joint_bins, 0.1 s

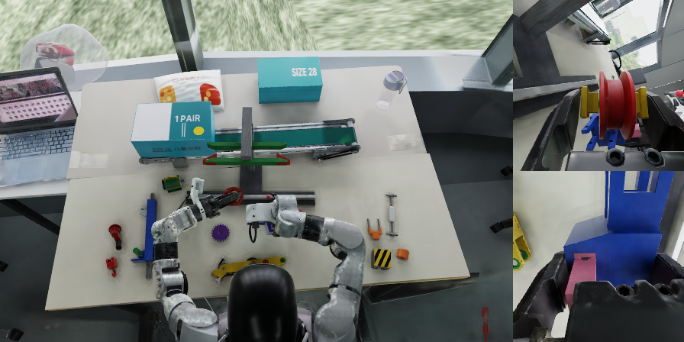R joints -88 -35 68 -2 16 71 61, 302 -44 60, 9 7 -99, 100 -3 9, 60. L joints -48 38 -1 30 -75 64 -30, 370 73 111, 45 -88 -16, -35 -34 87, 50. Camera -30 8 1063, 45 0 -90, -3 -100 -2

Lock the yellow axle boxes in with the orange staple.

138 119 118 120 129 129 121 62 130 120 129 124 125 125 137 21
